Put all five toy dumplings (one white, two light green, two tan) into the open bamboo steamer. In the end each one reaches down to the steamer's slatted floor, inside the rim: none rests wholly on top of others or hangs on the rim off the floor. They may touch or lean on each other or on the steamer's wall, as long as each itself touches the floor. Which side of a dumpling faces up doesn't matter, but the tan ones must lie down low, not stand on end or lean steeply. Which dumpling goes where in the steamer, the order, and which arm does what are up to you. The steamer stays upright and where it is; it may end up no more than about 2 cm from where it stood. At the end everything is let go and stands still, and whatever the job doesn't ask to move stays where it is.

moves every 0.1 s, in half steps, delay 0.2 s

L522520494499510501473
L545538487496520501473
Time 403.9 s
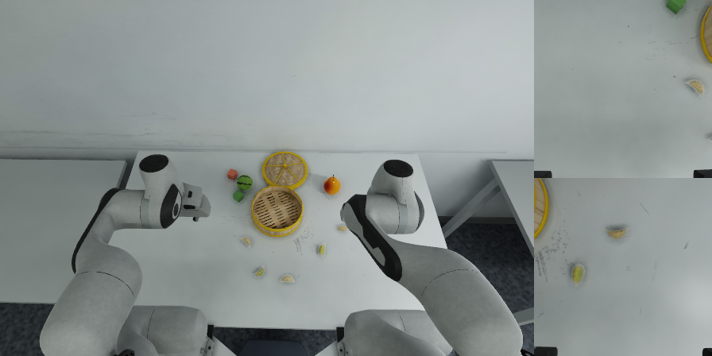C555 R579723357500600495600500497079e578636245 L429718360499600498600501497079e427637244

L546542485496520501490
L559556482496524501510
L565566479497524500500
L573574477496526498500
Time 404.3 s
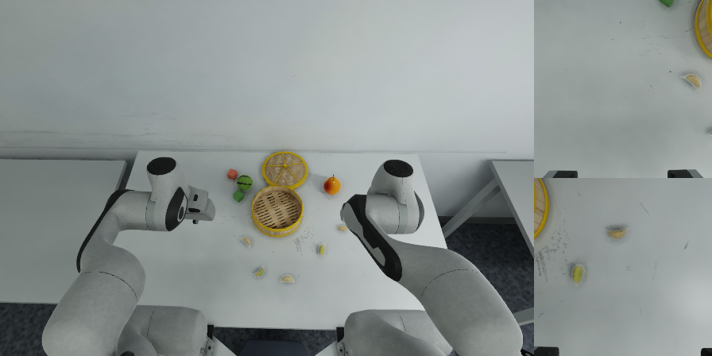C555 R579723357500600495600500497078e578636245 L433721358497600497600502491050e427637245

L559562482494520497500
L562562482493520498500
L565564482493520498500
L575572481493522498500
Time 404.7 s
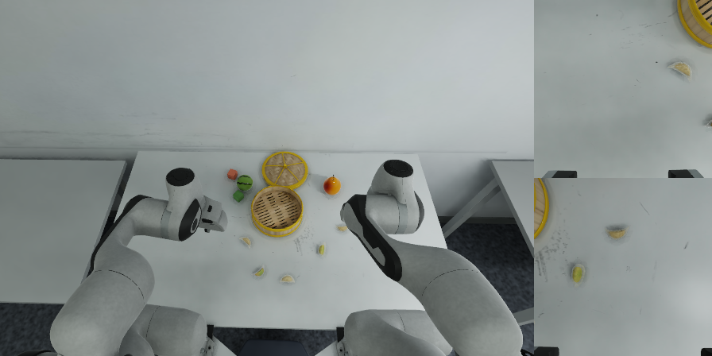C555 R579723357500600495600500497078e578636245 L442729355495600497598504480051e425637246

L562562482493518495500
L563564480492518497500
L565566479492520497500
L573572477493522498500
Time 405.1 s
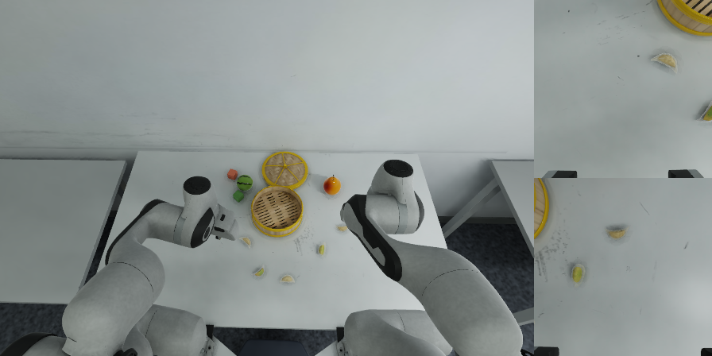C555 R579723357500600495600500497078e578636245 L450736353494600496596504471051e425635250

L560562480493518498500
L563564478493518498500
L565566476492518497500
L573574474492520497500
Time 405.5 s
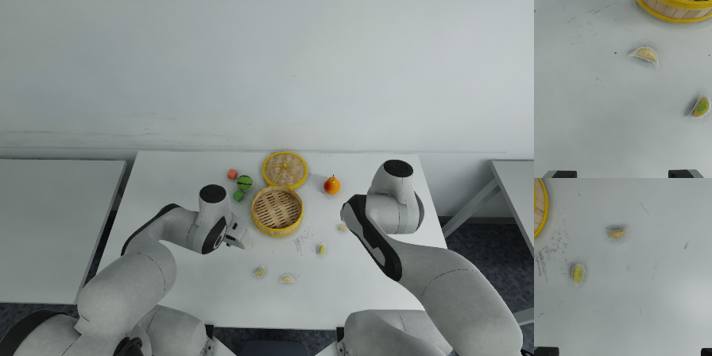C555 R579723357500600495600500497078e578636245 L458743351493600496592505462051e426633257

L559562476493516498500
L562566476492518500500
L565566476492518500500
L569566475492520500500
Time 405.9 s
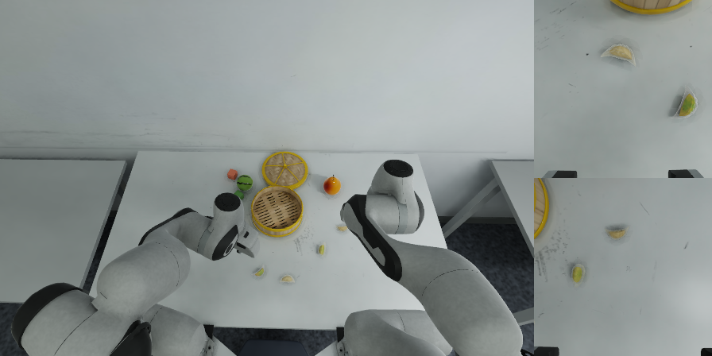C555 R579723357500600495600500497078e578636245 L467751348492600495588504453051e428631265

L578570475490524498500
L579572477489526499500
L567562482490522501500
L560558486490522501500
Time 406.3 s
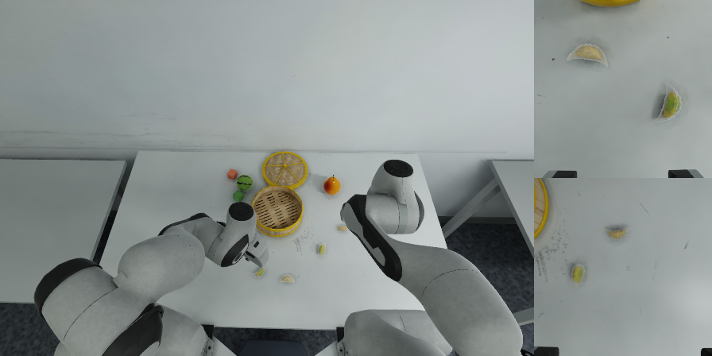C555 R579723357500600495600500497078e578636245 L475759345491599494582504443051e432630274

L552552488491524502500
L546546491491524502500
L534536493494518503500
L530532494494518503500
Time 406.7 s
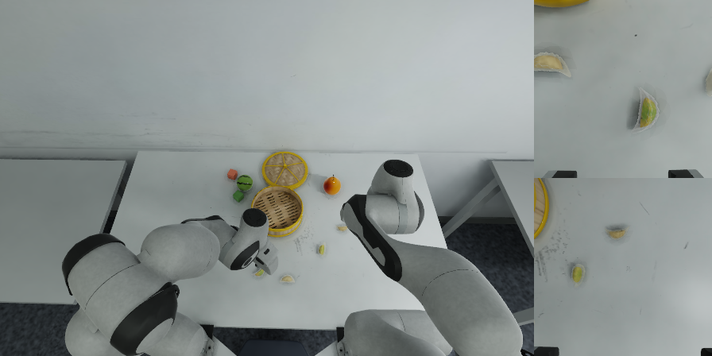C555 R579723357500600495600500497078e578636245 L483765342490599492576502435051e437630284

L526530496496520501500
L524528494496520501500
L526528493496520501500
L522526494496516501500
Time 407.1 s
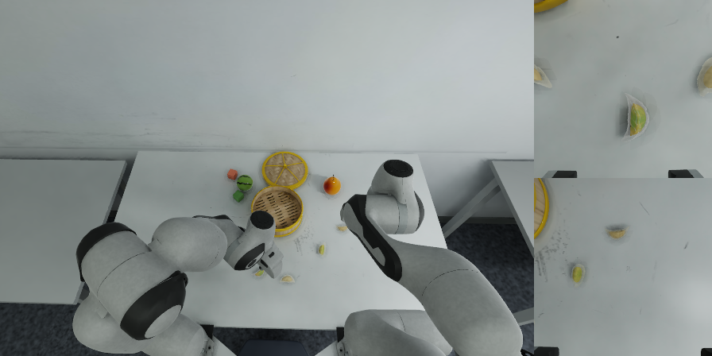C555 R579723357500600495600500497078e578636245 L486769342489599491571502429051e440631289

L522526494496520501500
L522526494493526501500
L520524495493528501500
L517520495493520501500
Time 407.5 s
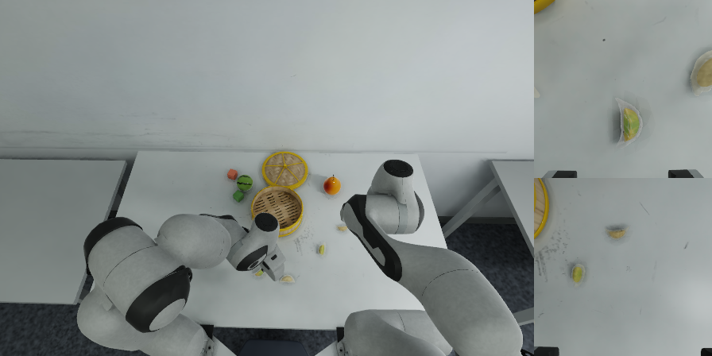C555 R579723357500600495600500497078e578636245 L488770341488599491565502424051e441632292

L513518496496514501500
L510514496496510501500
L507512496497508503500
L507512496499506501500
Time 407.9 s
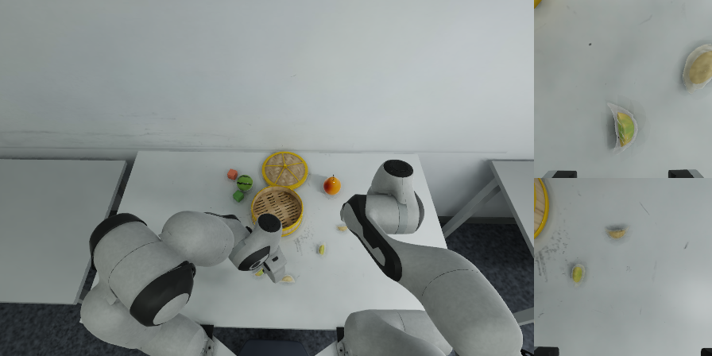C555 R579723357500600495600500497078e578636245 L490772341487599491560500420051e442632294

L506512497
L504508499
L503506500
hold
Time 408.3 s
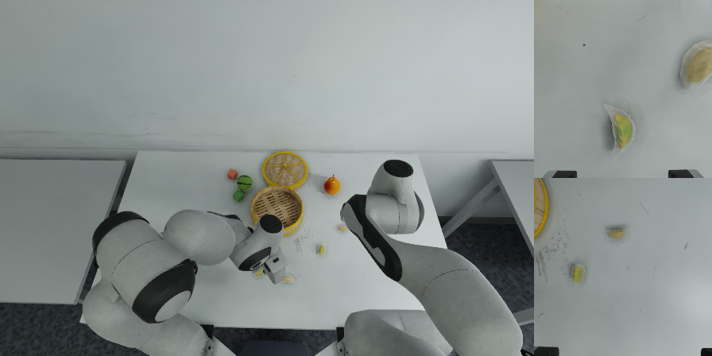C555 R579723357500600495600500497078e578636245 L490773340486599490557500418051e443633295

hold
hold
hold
hold
